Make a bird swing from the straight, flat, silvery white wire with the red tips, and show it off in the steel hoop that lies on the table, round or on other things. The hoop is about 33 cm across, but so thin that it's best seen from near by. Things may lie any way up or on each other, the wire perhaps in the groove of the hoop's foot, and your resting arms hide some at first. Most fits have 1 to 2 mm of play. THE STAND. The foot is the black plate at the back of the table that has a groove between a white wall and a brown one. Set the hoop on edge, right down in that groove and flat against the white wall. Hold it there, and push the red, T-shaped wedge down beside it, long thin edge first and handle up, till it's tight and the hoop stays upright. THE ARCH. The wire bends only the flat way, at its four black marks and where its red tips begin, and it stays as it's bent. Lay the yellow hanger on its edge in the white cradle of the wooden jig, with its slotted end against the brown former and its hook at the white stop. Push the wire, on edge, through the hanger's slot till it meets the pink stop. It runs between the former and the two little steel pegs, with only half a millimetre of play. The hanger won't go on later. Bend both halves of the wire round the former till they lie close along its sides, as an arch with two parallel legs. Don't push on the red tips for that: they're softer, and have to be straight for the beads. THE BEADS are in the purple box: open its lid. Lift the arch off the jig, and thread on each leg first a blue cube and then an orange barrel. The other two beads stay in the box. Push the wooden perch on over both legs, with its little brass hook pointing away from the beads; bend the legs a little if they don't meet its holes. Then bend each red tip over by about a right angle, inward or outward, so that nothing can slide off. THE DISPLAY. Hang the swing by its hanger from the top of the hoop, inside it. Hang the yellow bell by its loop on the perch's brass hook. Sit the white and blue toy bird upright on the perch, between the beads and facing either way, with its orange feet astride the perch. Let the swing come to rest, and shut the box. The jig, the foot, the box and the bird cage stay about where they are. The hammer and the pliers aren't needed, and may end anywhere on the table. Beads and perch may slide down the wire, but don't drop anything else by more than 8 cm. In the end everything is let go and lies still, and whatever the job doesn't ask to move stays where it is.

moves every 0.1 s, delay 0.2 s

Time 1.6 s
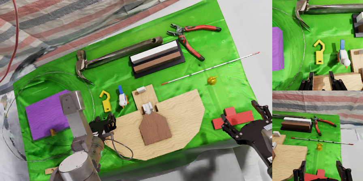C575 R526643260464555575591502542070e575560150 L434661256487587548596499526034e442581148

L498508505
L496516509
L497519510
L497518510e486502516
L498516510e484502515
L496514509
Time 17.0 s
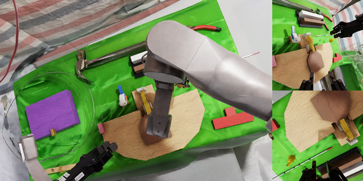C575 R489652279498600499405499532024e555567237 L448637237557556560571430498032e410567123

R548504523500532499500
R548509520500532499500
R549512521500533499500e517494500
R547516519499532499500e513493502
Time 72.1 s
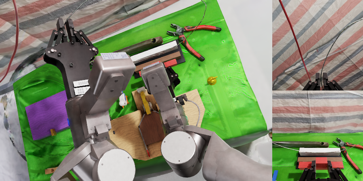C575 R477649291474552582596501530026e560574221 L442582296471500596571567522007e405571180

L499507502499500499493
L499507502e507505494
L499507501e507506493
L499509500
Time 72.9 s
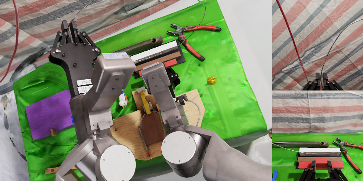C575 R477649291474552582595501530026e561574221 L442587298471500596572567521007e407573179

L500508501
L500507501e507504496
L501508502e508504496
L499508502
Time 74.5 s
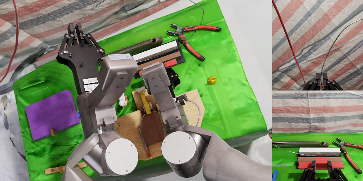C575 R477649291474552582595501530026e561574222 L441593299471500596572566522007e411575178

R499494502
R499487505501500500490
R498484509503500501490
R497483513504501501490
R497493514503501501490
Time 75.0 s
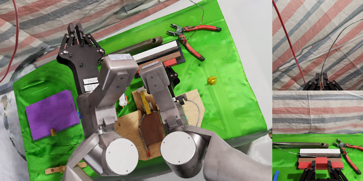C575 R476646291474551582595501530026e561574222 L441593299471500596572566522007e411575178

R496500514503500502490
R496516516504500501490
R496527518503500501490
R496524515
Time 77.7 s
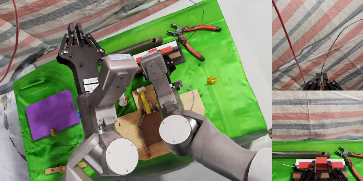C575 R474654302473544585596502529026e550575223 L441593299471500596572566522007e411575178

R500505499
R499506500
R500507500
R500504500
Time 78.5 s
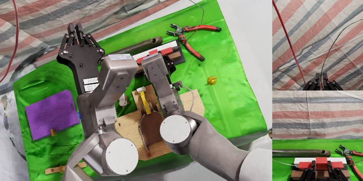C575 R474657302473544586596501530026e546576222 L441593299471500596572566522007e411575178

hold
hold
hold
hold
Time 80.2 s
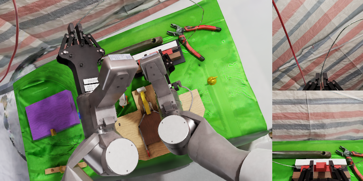C575 R473655302473544586596501529035e547575223 L441593299471500596572566522007e411575178

R501496506489500497500
R500497510488500497500
R499498511488500496500
R499499511488500496500
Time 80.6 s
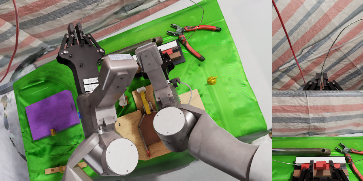C575 R473654303476558578596501529035e551573226 L441593299471500596572566522007e411575178

R498498511488500496500
R499498508493500498500
R498497504
R501501499
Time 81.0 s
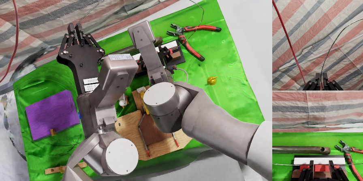C575 R473654306479570568596500529035e550571230 L441593299471500596572566522007e411575178

R501502498
R501502498
R501502498
R501502498
R501502498
R501502498
R501502499
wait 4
R500500499500500500473
R500500500500500500473
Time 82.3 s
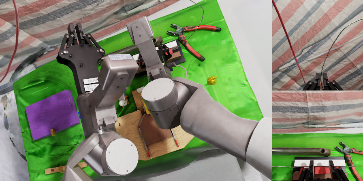C575 R472654307480570568596500529035e550571231 L441593299471500596572566522007e411575178

R500500500500500500482
hold
hold
hold
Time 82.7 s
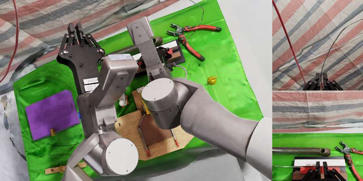C575 R472654307480571568596500529006e550571231 L441593299471500596572566522007e411575178

hold
R500503498
R500506497
R500508496
R500508497
R500507497
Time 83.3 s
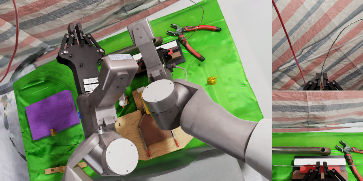C575 R473655306480571568596500529006e550571230 L441593299471500596572566522007e411575178

R500506497
R500506497
R500506497
R501507497
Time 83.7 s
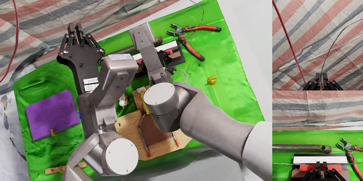C575 R473658305480570568596500529006e548572230 L441593299471500596572566522007e411575178

R502509495
R502511493
R503513492
R500500500500500500500
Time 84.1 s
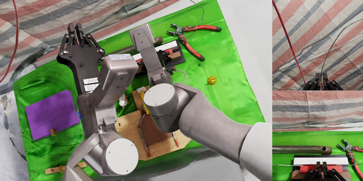C575 R472658306479569569596501528005e548572229 L441593299471500596572566522007e411575178

R500500500
hold
hold
hold
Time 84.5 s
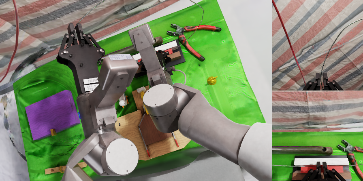C575 R472658306479569570596501528005e547572229 L441593299471500596572566522007e411575178

R502497497 L500500500500500500515
R502493494 L500500500500500500515
R503486491 L500500500500500500513
R504482488
R504483490 L501500496
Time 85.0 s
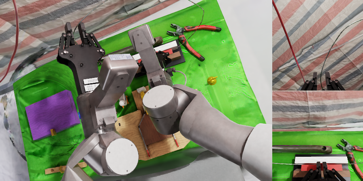C575 R472655304479569569596500528005e550572229 L441594299471500596572566522021e411575178

R503487493 L502500492
R502493497 L505500480
R501497499 L507500471
L501510465499499496500e500507469
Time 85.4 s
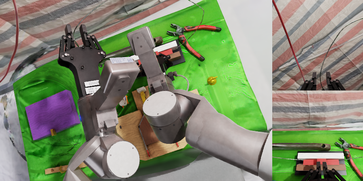C575 R473650300479569569596501529005e554572229 L442593296471500596572566522021e411575175

R502499501 L493518464497497493500e502507464
R502500501 L478532464495494489500
L470538465495493487500
L466542465494492486500
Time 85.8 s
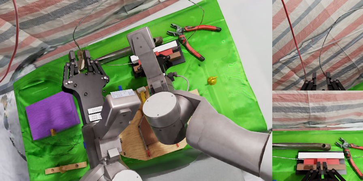C575 R473650300479569569596501529005e555572229 L441600283468505595577560523021e410577164

L467541466494492486500e500499463
L467541466494492486500e501498463
L465542465494492486500
L466541465494492486500
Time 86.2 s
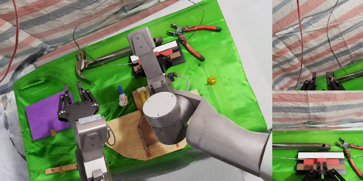C575 R473650300479569569596501529005e555572229 L428617269461520590585545527021e409576152

L466541466494493486500
L467541466494493486500
L465541466494492487500
L466541466494492487500e496492478
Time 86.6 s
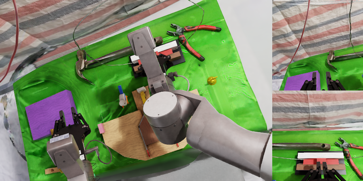C575 R473650300479569569596501528005e555572229 L416634255458536584590528533021e408574141

L465540466494493487500e496491479
L465541465494492487500
L464541465494492487500
L468536469495493488500
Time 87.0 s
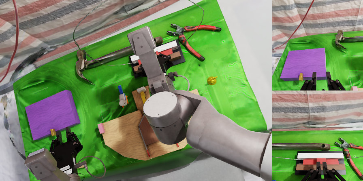C575 R473650300479569569596501528005e555572229 L404651242459551576590512541021e405571134

L470531473495494491500
L479524488497497494500
L485519500499498497500
L489514510
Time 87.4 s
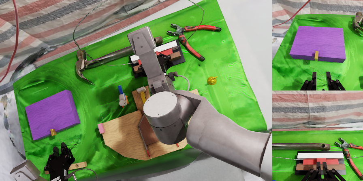C575 R473650300479569569596501528005e555572229 L395665231462562569588501547021e404569132

L492512514
L495506510
L498501505
hold
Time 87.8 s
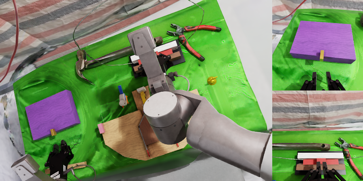C575 R473650300479569569596501528005e555572229 L392669234462562569588500548021e405571135

hold
hold
hold
L498503503500500501478
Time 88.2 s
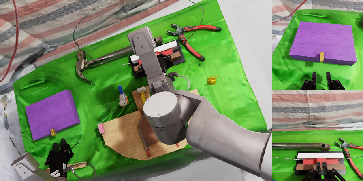C575 R473650300479569569596501528005e555572229 L392669235462562569588500548021e406571136

L496505507500500501478
L495506510500501500488
L495505510
L495504510
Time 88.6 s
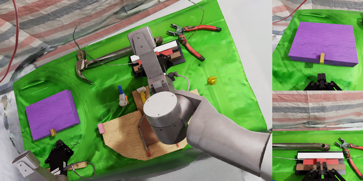C575 R473650300479569569596501528005e555572229 L391671237462561569588500548000e406572138

L496502512
L497500509
L498499505
L499493501
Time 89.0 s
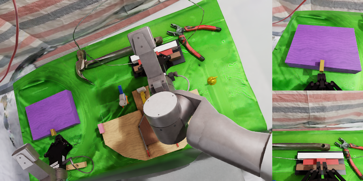C575 R473650300479569569596501528005e555572229 L389672241462561569588500548000e406573141

L499486501
L498475502
L497468504
L495463510501502500500
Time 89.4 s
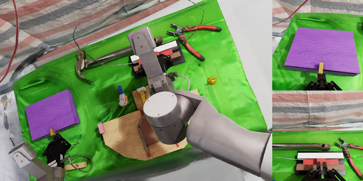C575 R473650300479569569596501528005e555572229 L389669242462562569588500548000e404572140

L494462514501504500500
L492463519501504500500
L491465522500504500500
L490468526498504500500
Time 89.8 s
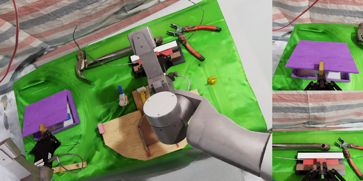C575 R473650300479569569596501528005e555572229 L387656245465562570589500545000e398567137

L488468530497504499500e490496510
L487472534496504498500e493499516
L486475536496503498500
L485481539495503498500
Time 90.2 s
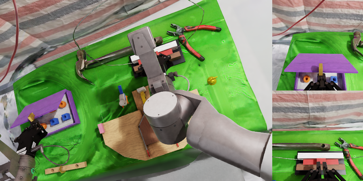C575 R473650300479569569596501528005e555572229 L384645254471567568592500539000e393564140

L484486540495503498500
L485492535495501499500
L487496531495500499500
L492499524496500498500
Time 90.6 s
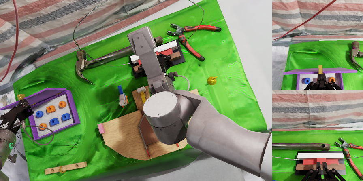C575 R473650300479569569596501528005e555572229 L378639269476574563594501535000e390565152

L494500519497500499500
L496501512
L498501508499500500500
L500501500
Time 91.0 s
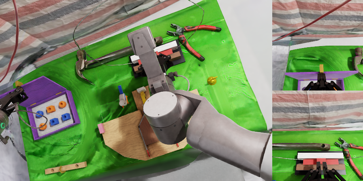C575 R473650300479569569596501528005e555572229 L375640276477577560594500535000e391566160

L501501495
L506502481
L509503469
L512509462501500500500
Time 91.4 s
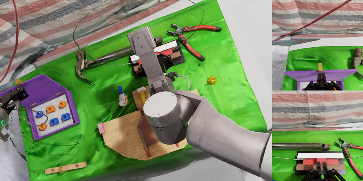C575 R473650300479569569596501528005e555572229 L376640275477577560594501535000e391566158

L513514462502500501500
L512517460502500501500e506499465
L513517460502500501500e506498466
L513517460503500500500
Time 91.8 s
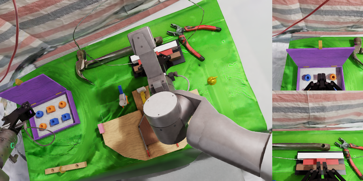C575 R473650300479569569596501528005e555572229 L380643263476575562594501535000e391565148

L513517460502500501500
L514518459502500501500
L515518460502500501500
L509512474
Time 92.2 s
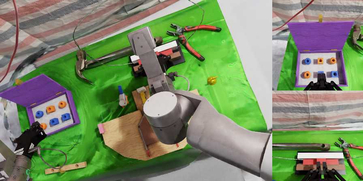C575 R473650300479569569596501528005e555572229 L386650247474571566593500536000e393563136

L504506489
hold
hold
R499500498500497497516 L502500503496501499530
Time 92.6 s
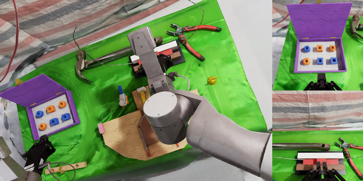C575 R473650300479569569596501528005e555572229 L389653241475571566593500536000e394562132

R499500496500493493516 L505501507492500497530
R497499493499484485511 L512502518483500494523
R496498491498477479500 L518504525475500491506
R494496491498474477500 L516499531478500492500
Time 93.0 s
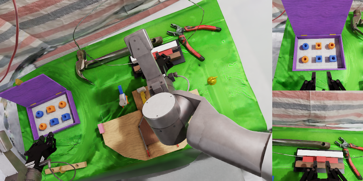C575 R474651299480571567593493536019e555571230 L391655241478579557593501535026e394564136

R494496492498474477500 L512498530482500493500
R494497491497473478500 L506504519489500496500
R494497492497473479500 L500506515496499499500
R495496492497472480500 L498514506
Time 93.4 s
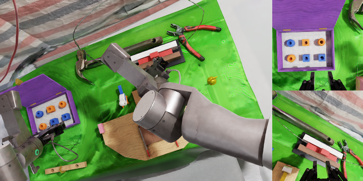C575 R473652293482580557567468566020e554565238 L397657250488594531594500535029e398571153

R494496492497471481500 L500517505
R493496492497470482500e485472527 L499511503
R493496492497469482500 L500504500
R494496492497469483500
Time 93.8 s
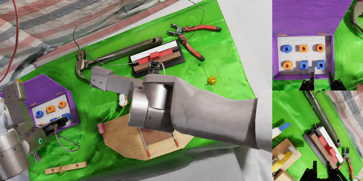C575 R471652288486589544518459589020e549555249 L396662253488595528593501536029e400572159

R495495494497468484500
R496495495496468485500
R496496496496467486500
R496496496496467487500 Le495497501
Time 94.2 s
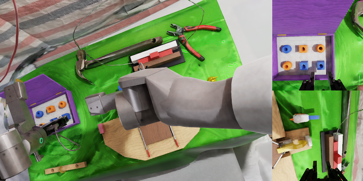C575 R470653282489594533475465590020e541543257 L396662253488595528593501536029e400572160

R497496495496467488500 Le494497501
R497497494496467489500e484485502 L498499501
R497498494495467490500e489493500 L499499501
R496499490493468492500
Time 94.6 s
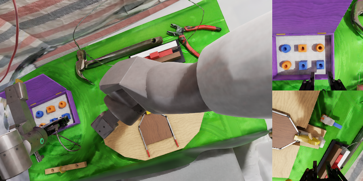C575 R468652278493597521430480569020e530531261 L397662253489595528593501536029e399572160

R496499490493467493500
R497498492493466494500e493501498
R497498493493466495500e497507497
R496501490492469497500
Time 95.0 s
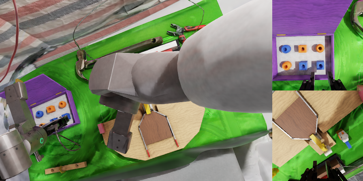C575 R467652273498600507402496521020e525529260 L397662253489595528593501535029e398571160

R496502489492468498500
R496505490493472498500e492514492
R497508493494478498500e494520490
R497513492496490500500
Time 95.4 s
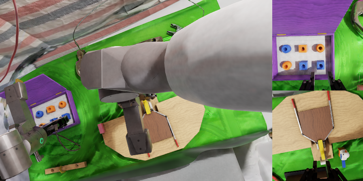C575 R466652269501600496402500481020e523531258 L397662253488595528593501536029e398571160

R497514496
R499509498
R499504499e502509497
Re503506498
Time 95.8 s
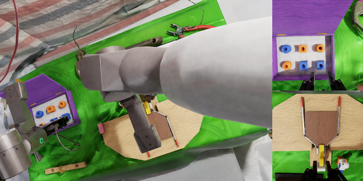C575 R466657267502600492405500468020e521537255 L397662253488595528593501536029e398571160

hold
hold
hold
hold
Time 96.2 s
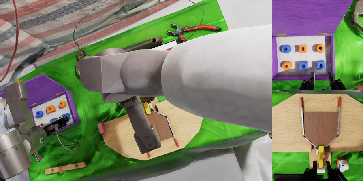C575 R465657267502600492405500467020e522539255 L397662253488595528593501536029e398571160

R501508499502500502500
R501517497504500505500
R502520494502499503500
R502519494e501519490
R499513498e500517490
R498510496
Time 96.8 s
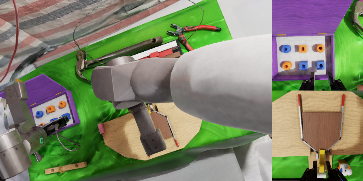C575 R466663266498600496406497467020e523541254 L397662253488595528593501536029e398571160

R499505498
R498501499
R497500499
R497499499
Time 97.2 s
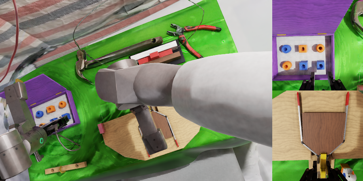C575 R466666266498600495405497467020e523546251 L397662253488595528593501536029e398571160

R498499499
R498499498
R498500499
hold
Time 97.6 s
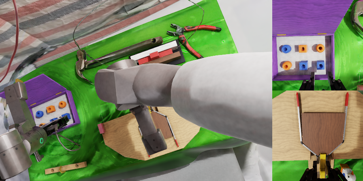C575 R466666266498600495406497467020e523546251 L397662253488595528593501536029e398571160

hold
hold
hold
R499499500500500500480
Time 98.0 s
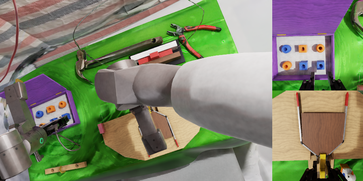C575 R466666266498600495406497467020e523546251 L397662253488595528593501536029e398571160

R499499500500500500480
R499500500500500500489
R500500500500500500490
R500500500500500500490
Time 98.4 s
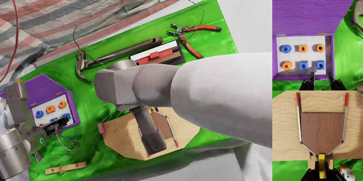C575 R466666266498600495406497467011e523546251 L397662253488595528593501536029e398571160

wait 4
L499509503
L498519506500501499500
L498522505
L497520504
